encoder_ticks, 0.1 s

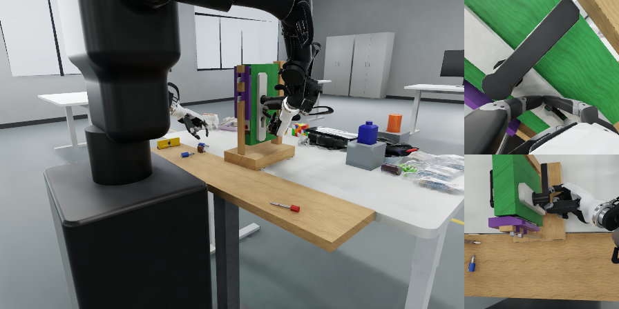R joints 75 -16 -31 59 31 22 2, 435 -12 180, -16 99 -1, 70 11 -71, 0, tips -3 126 200, -3 148 204, -13 120 143, -34 125 145, -52 130 146. L joints -28 51 -10 -84 63 28 9, 374 297 49, 20 -60 -78, 95 31 0, 44, tips 11 103 207, 12 167 213, 20 120 144, 41 126 145, 59 131 145. Camera -231 -769 348, 55 78 -30, 81 -58 -1
2905,1863,1694,2717,2400,2300,2073,0,-3,126,200,-3,148,204,-13,120,143,-34,125,145,-52,130,146,1732,2624,1936,1087,2770,2366,2147,44,11,103,207,12,167,213,20,120,144,41,126,145,59,131,145

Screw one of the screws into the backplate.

2905,1863,1694,2717,2400,2300,2073,0,-3,126,200,-3,147,204,-13,120,143,-34,125,145,-52,130,146,1744,2616,1938,1116,2769,2365,2123,41,11,103,207,12,167,213,20,120,144,41,126,145,59,131,145
